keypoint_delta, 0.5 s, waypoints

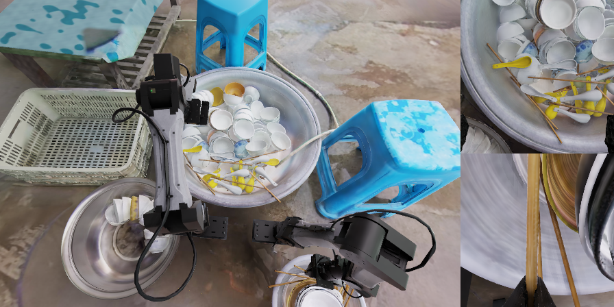R 310 925 -36, -34 93 -10, -16 -17 -97, 5. L -120 533 403, 5 88 48, 100 -2 -8, 94. Camera 1101, 1 89 45, 100 -2 0

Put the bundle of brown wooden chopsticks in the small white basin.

R498523500499498488500498497 L500500500
